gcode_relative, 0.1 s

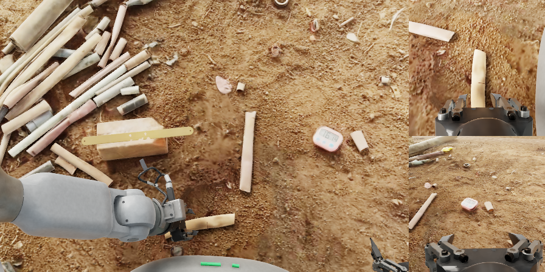R 289 -354 215, 77 18 -61, 23 -97 1, 97. L 297 78 35, 13 -39 -91, -95 -31 0, 41. Camera 125 35 1239, 32 3 -95, 11 -99 0

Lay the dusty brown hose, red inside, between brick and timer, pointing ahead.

T2 G91 G1 X1.0 Y-1.3 Z-7.2 A0.0 B0.0 C0.0 S41.9
